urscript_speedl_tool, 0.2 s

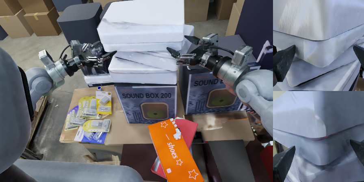R 84 383 541, -62 -4 79, 79 -1 62, 88. L -160 383 573, 88 -5 47, 47 0 -88, 88. Camera 921, -12 75 65, 99 16 0

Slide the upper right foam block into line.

speedl(in_tool([0.003, -0.028, -0.014, -0.52, 0.01, -0.01]), a=5) # right
rq_move(0) # right
speedl(in_tool([-0.005, -0.089, 0.067, -0.54, 0.02, -0.05]), a=5) # left
rq_move(0) # left
